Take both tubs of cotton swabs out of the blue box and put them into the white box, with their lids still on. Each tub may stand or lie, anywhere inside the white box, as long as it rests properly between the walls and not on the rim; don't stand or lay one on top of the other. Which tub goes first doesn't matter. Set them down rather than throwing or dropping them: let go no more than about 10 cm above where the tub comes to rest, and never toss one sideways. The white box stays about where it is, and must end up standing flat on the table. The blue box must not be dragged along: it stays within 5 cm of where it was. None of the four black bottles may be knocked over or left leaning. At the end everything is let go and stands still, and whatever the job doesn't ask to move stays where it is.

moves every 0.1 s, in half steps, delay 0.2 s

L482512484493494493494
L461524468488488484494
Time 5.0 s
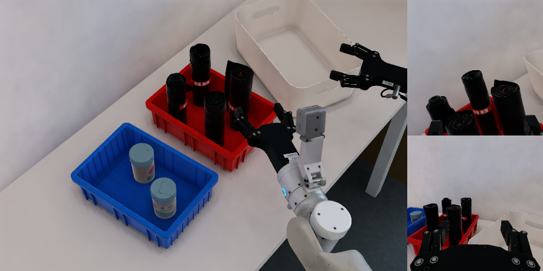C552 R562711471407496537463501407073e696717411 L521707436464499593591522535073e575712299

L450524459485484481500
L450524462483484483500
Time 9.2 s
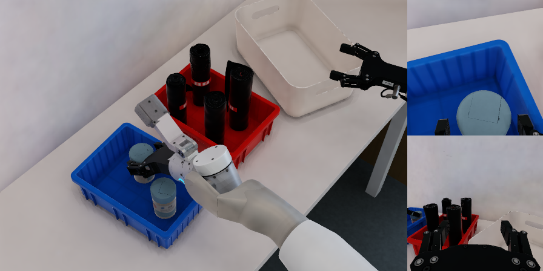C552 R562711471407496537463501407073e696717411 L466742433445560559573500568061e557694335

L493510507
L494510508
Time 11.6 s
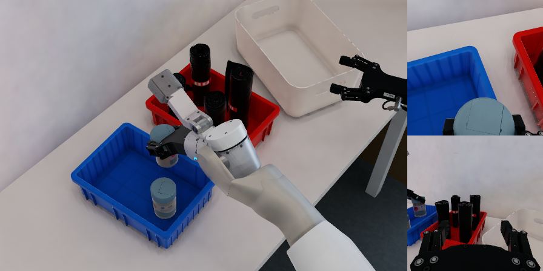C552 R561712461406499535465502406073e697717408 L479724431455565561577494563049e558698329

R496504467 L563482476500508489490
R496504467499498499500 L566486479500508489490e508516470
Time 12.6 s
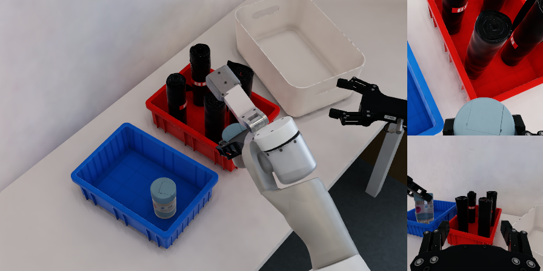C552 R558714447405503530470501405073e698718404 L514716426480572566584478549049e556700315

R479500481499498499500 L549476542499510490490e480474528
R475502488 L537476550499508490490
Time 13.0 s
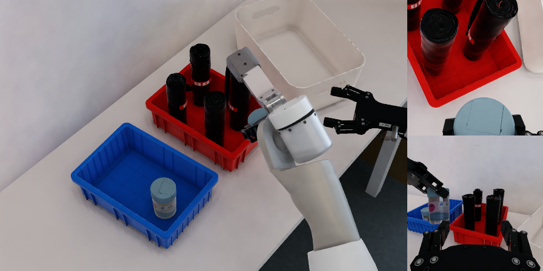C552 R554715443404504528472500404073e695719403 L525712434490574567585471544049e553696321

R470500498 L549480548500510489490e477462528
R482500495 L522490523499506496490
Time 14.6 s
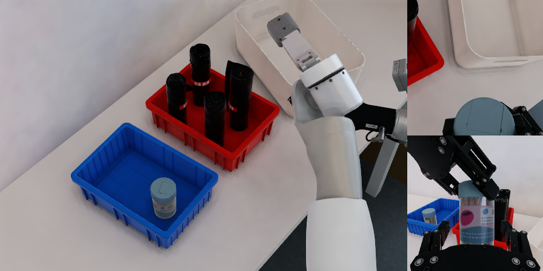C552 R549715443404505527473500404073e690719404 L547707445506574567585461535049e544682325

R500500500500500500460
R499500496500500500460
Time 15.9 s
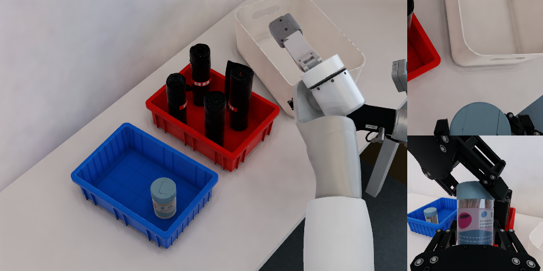C552 R549715442403505526474500403044e690719405 L547706445506574567585461535066e543681324

R501500504
hold
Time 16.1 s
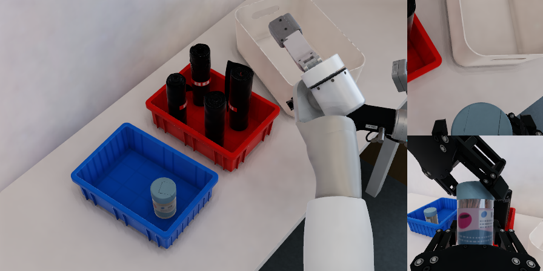C552 R549715442404505526474500403044e690719405 L547706445506574567585461535066e543681323

L496482479
L490462457
R501504530497502497490 L471458447
R500508558497504494490 L464466446501496504500
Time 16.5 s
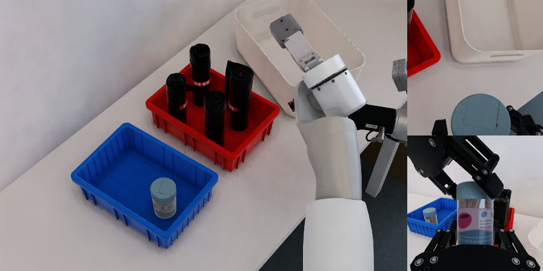C552 R549715442404505526474500403044e690719405 L547703440507575566585461535066e541680321

R498506574496508490490 L454482444501490510500e481470437
R497506572492510486490 L452494447501488513500e484472437
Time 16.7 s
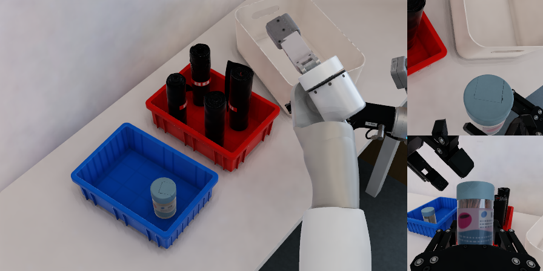C552 R549716448404507527473499404044e689719406 L543699435505574567585462536066e540678315

R497504572490512484490 L446508447497488514500
R497502572492512486490 L446514452498488513500
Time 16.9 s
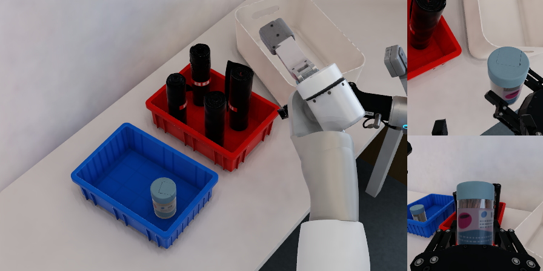C552 R549718455406514530469498405044e687719409 L538698430499574567585465539066e538675310

R496500571492512486490 L444524456498488513500
R497502572490512484490 L444528459498488513500
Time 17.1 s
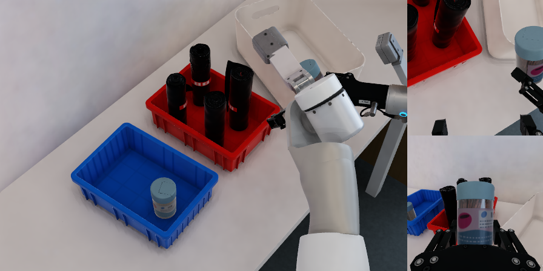C552 R549719462408521534465497406044e683719411 L533700425493574567585470543066e538674304

R496500573489512486490 L446532464498486513500
R496500573490512484490 L446534464498486513500
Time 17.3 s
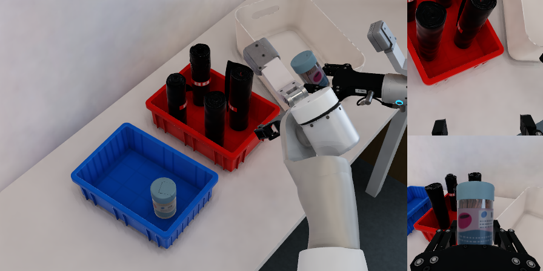C552 R549720469411528537461496408044e680718414 L527702421486574566585474547066e539675300

R496502571490510484490 L448536466500488511500
R496502571492510486490 L446540466500488511500
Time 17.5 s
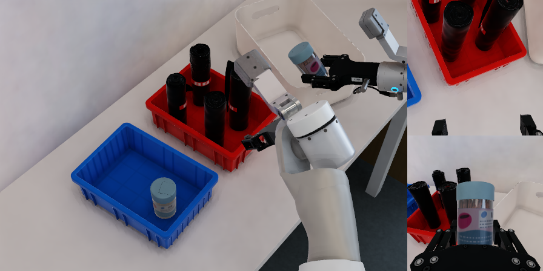C552 R549721477415535539456495410044e675717417 L521705418479573565583478551066e539675297

R496508571492512486490 L445542469498488513500
R494512569489512486490 L445544469497486511500
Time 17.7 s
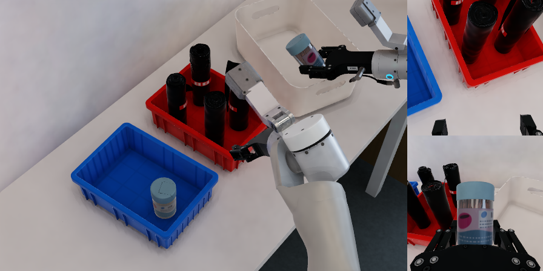C552 R549722484418541541453495412044e671715420 L515708415473571564582482555066e540676294

R494516566488512484490 L445546469497486511500
R496518568490512484490 L444546468498488513500
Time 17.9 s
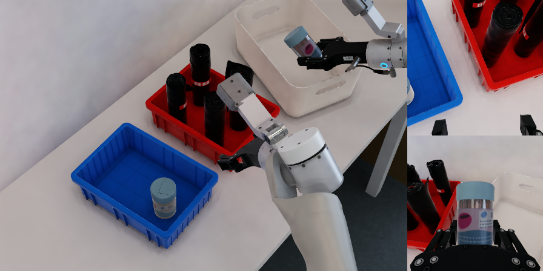C552 R549724491423547543449494414044e666713424 L510712412467570563580486558066e541676291

R494524564490512484490 L445548469497488511500
R496530562490512484490 L444548471497486511500
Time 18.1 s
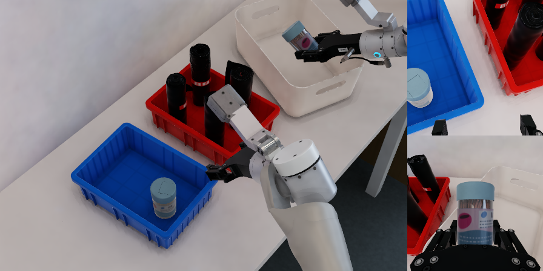C552 R549726498428553544445494417044e662710427 L504715410460568561578490562066e542677290

R496534556490510484490 L445548475498486513500
R498542552489510483490 L447552476498486510500
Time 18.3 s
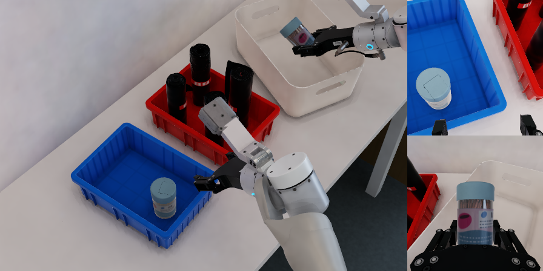C552 R549730504433559545441495419044e657707430 L498719407454567559575494566066e542677289

R498550547489512483490 L451556486497490508500
R496552540489512483490 L453558495498492507500
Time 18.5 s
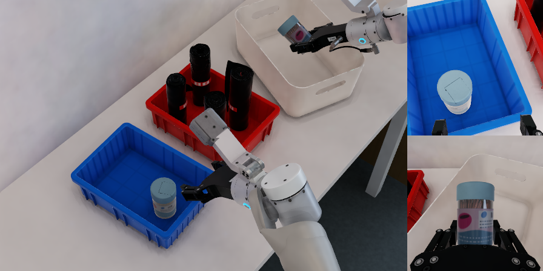C552 R549735510439565545438496422044e653703433 L492724404448564556572497569066e543679289

R497530520493506490490e477470519 L475538499500494503500
R497528511495504491490e481474515 L494518497
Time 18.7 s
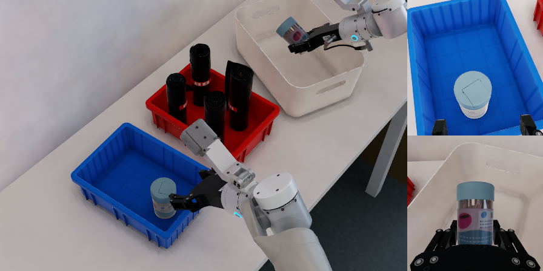C552 R550741514445570545434497425044e649699435 L487728404445563555570500571066e543680290

R500538514496506490490 L501504501
R498540513495506489490 L501504499
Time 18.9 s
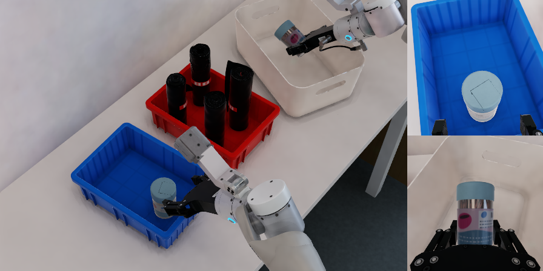C552 R549743515447572545433497426044e646696437 L486730404444563554569500572066e543681291

R494520503497504494490
R496514501499502496490
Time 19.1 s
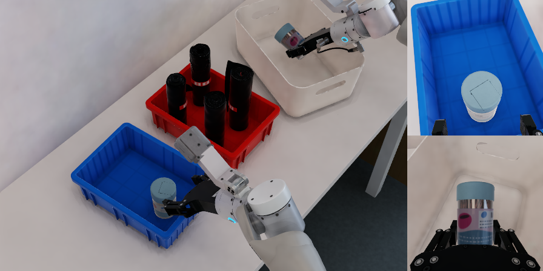C552 R550748517452575544431498428044e644694437 L486730404444563554569500572066e543681291

R496520498497502494490
R497520500497502494490
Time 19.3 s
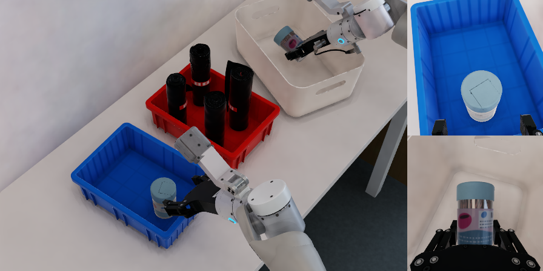C552 R550749517453576545430499429044e642692438 L486731404444563554569500572066e544681291

R494514500497502497490
R497514500497502497490
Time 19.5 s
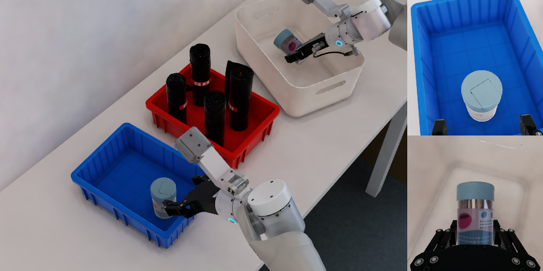C552 R550752517455578544429499430044e640690438 L486731404444563554569500572066e544681291

R496512498
R496512498499502496490
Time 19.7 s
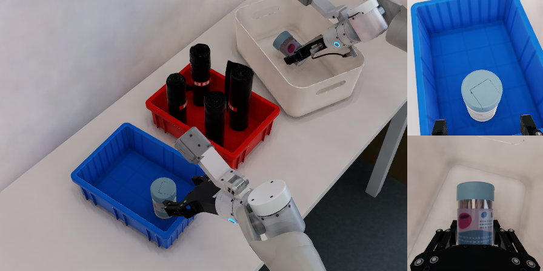C552 R550753518456578544428499430044e639689438 L486731404444563554569500572066e544681291

R496512498
R494504497
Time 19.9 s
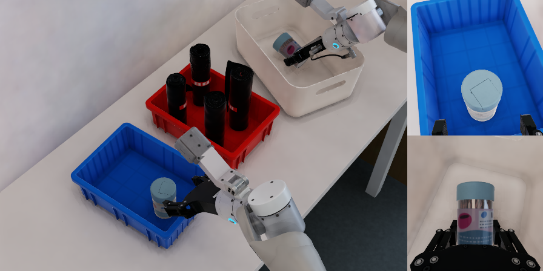C552 R550755518458579544427500431044e637687438 L486731404444563554569500572066e544681291

hold
R497498497
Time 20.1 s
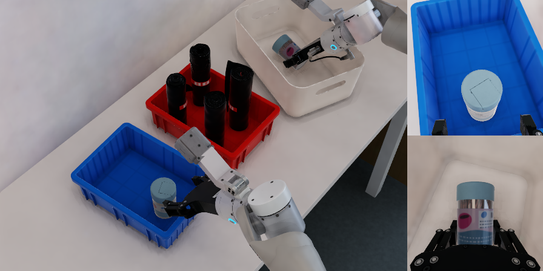C552 R550756518458579544427500431044e636686438 L486731404444563554569500572066e544681291

R497500497
Re500492506
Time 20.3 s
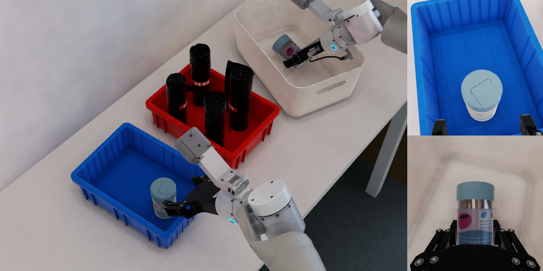C552 R550755518458579544427500431044e636685439 L486731404444563554569500572066e544681291

hold
R504496507
R501498504
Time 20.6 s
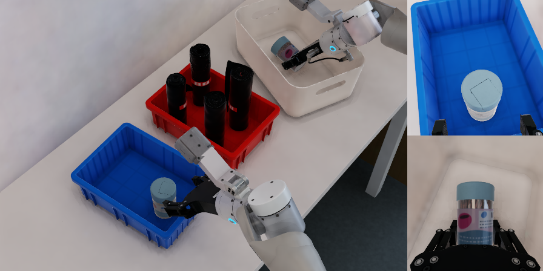C552 R549756517458580544428500431044e637685439 L486731404444563554569500572066e544681291

hold
hold
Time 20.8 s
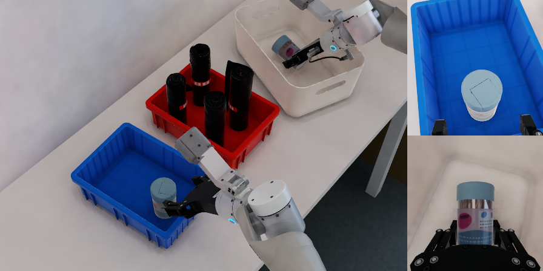C552 R549756518458579544428501431044e637685439 L486731404444563554569500572066e544681291

hold
hold
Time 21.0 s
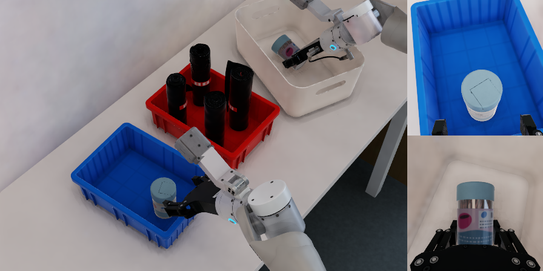C552 R549756517458580544428500431044e637685439 L486731404444563554569500572066e544681291

hold
R500500500499500499522 L486520514
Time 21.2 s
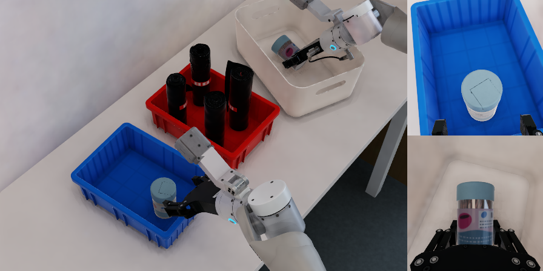C552 R549756517458580544428500431044e637685439 L486731404444563554569500572066e544681291

R500500500499500499522 L474540528
R497498497500500500519 L471546531
